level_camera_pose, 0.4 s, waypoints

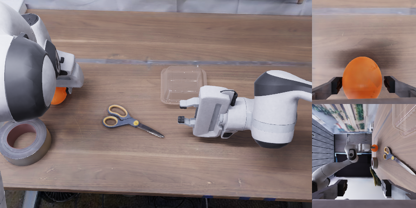R 71 727 459, -100 -1 2, -1 100 0, 63. L -318 817 601, 0 100 0, 100 0 -3, 77. Camera 872, 0 83 56, 100 0 0
R518682365400499502499600500063 L420704400500600500600500497077

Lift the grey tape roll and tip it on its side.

R518682365400499502499600500064 L420693395500600500600500498062
